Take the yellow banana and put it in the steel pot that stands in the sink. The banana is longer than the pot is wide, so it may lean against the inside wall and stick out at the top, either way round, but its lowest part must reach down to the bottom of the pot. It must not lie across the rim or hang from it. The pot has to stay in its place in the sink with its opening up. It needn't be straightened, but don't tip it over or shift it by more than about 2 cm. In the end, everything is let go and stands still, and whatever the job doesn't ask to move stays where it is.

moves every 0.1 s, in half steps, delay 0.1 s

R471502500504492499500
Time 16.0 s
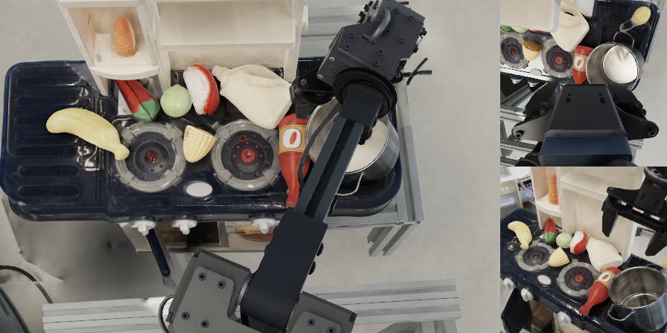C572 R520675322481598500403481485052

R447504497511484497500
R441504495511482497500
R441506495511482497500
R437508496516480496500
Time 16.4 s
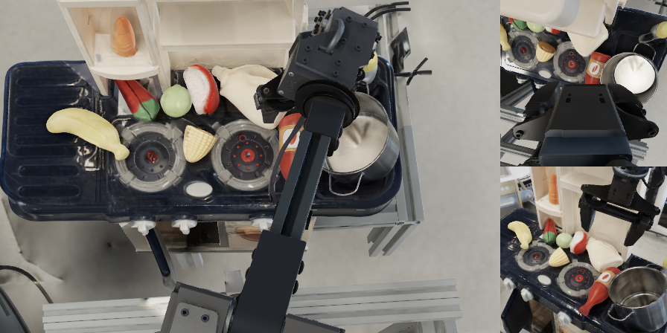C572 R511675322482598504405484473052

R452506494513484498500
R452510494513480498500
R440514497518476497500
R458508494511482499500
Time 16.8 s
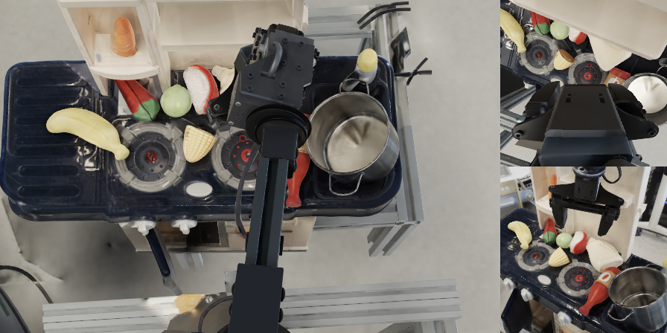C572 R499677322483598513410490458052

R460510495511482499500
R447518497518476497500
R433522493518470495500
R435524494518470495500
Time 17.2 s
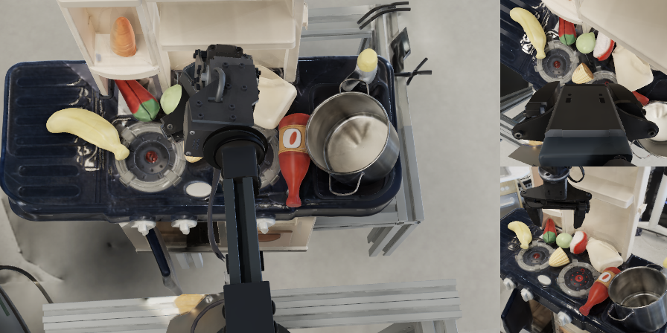C572 R487680321481596520418496443052

R464514496512482495500
R466518496510484495500
R452526501514478494500
R460524495510482495500
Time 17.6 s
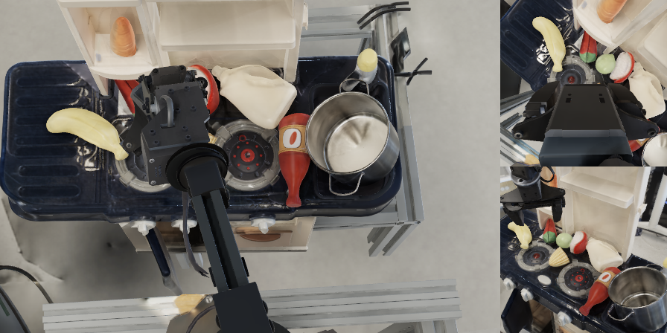C572 R476683321479594529428505431052

R468528497506486495500
R468530501507486496500
R471530500506488495500
R479526500506490495500
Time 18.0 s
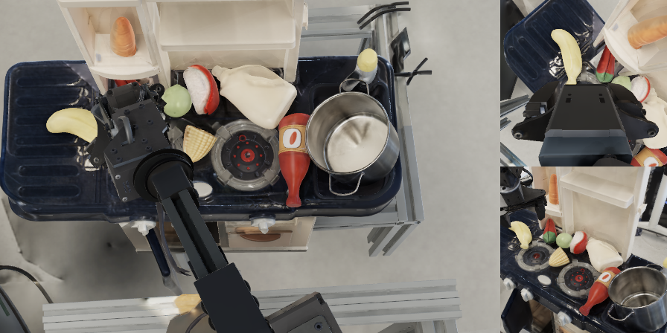C572 R467687321477592533436511424052

R489518501503494497500
R496518501
R497518503
R497518503501498496500
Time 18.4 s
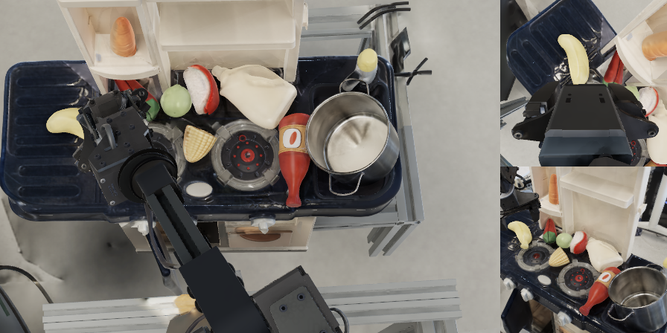C572 R464690321477591534439513422052

R497516503
R497516503
R499516504501498498500
R498514506
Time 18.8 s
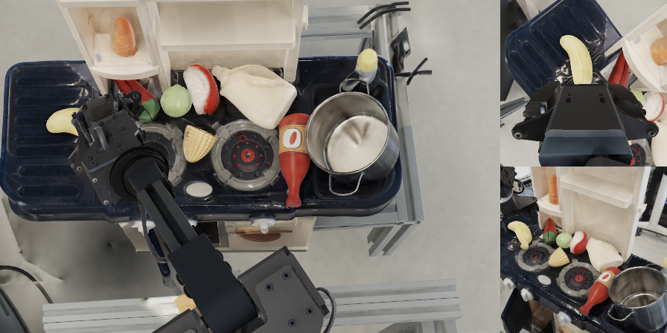C572 R462693322477591534440514421052

R501510502
R501506502
R501502502
R505502504
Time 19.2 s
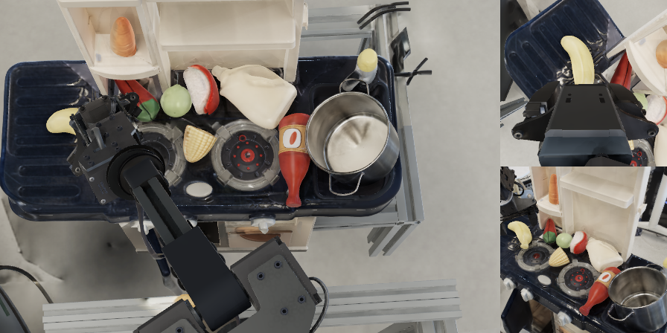C572 R462694322477591534440514421052

R505502504
R503502503
R506502502
R504502501
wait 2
R496522507
R492538512
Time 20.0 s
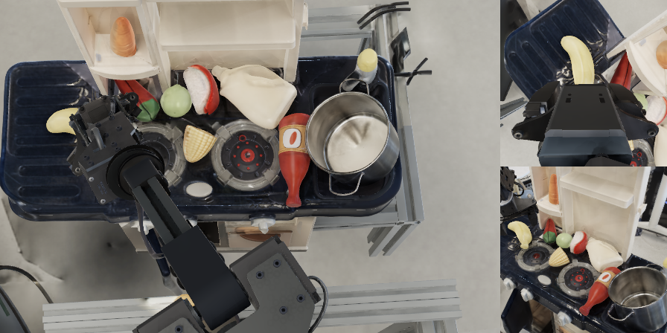C572 R461695322477591534440515421052

R493540508
R494530507
R494524507
R494520507
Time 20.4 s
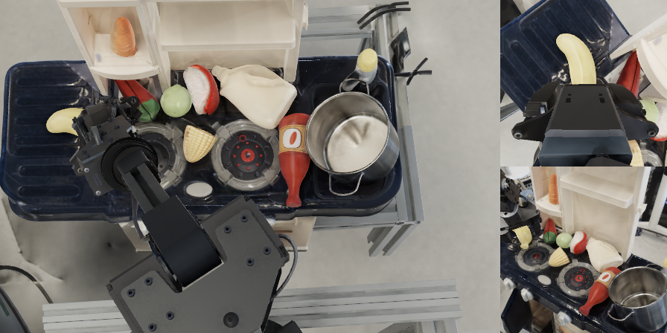C572 R461703324478591534440515422052

R496518505
R497510503
R496510505
R494508507
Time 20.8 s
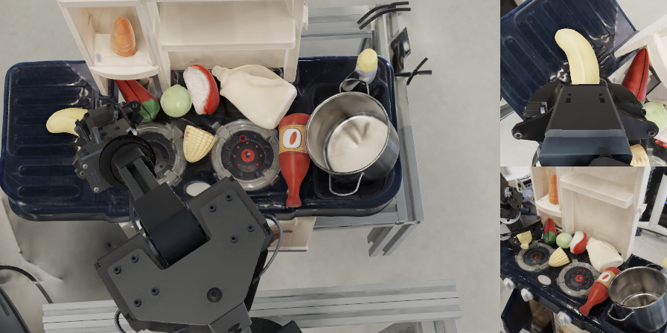C572 R460706324479592533440514421052

R496512507
R494510507
R496504505
R499504502
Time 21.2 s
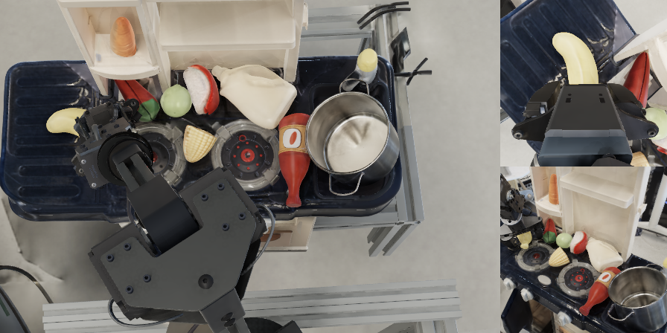C572 R460707326478591534440514422052

R498504499
R498504499
R500504500
R500504500
R501504498
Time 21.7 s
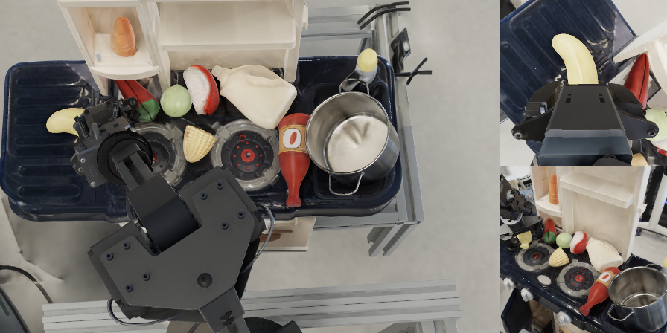C572 R459707326478591534440515422052

hold
R501504498
hold
hold
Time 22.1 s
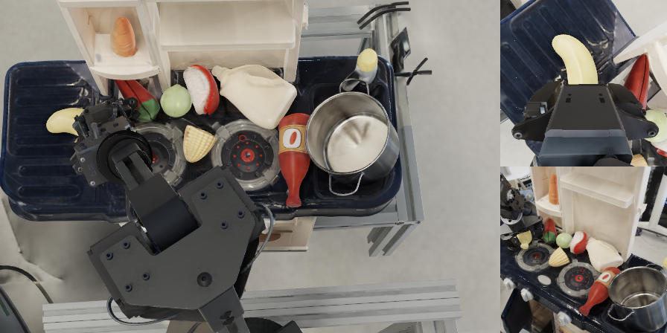C572 R459707326477591534440515421052

hold
R500500500500500500460
R500500500500500500460
R499498502502500501463
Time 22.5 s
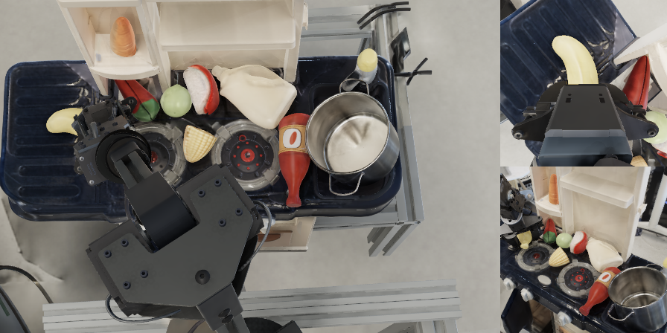C572 R459708326477591534440514421033

R500498500500500500472
R498498501502500501473
R500500500500500500473
R506478493
R509458484
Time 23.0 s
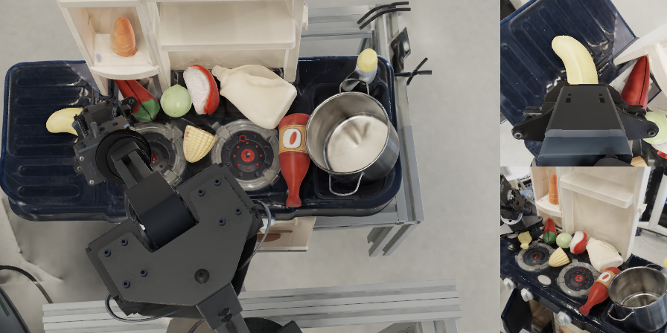C572 R459708326478591534440515421028

R514438475
R514426473
R508450486
R502480494
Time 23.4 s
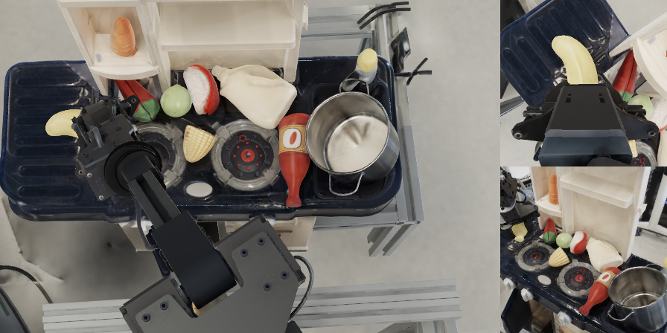C572 R461697323478591534442515420028

R502496494
R501498496
R501498496
R501498496
hold
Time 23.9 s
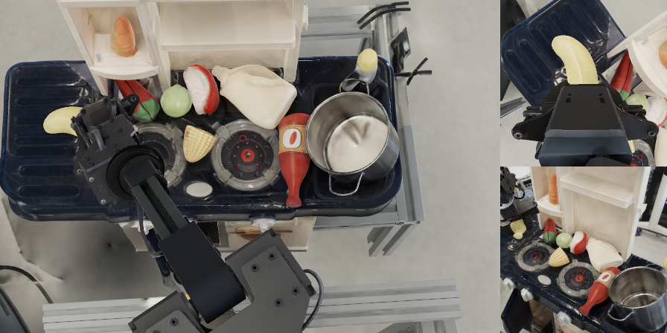C572 R462696322477591534441515421028

hold
hold
R525484486495494488490
R549470475490488478490
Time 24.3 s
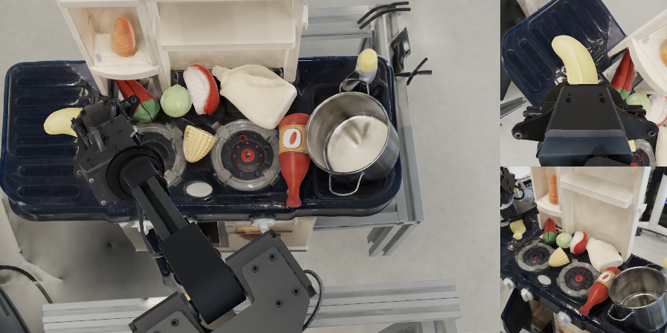C572 R463696321479592532442515420028

R535474487496492486490
R537478494497490482490
R554478487489484472490
R559474492488482469490
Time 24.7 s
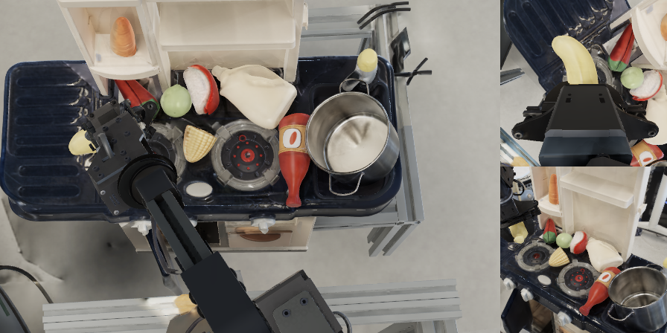C572 R471692316492597523449516415028

R556476495490482470490
R551478503489482472490
R549478502489480472490
R549480504489482472490
